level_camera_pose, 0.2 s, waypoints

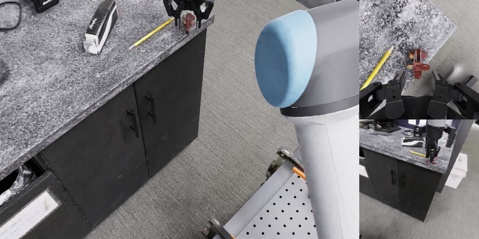R 24 760 795, 0 100 1, 99 0 -13, 44. Camera 798, 0 85 53, 100 0 0
R506690449500600501599500487044

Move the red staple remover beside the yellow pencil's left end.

R506692448501600500599499487044
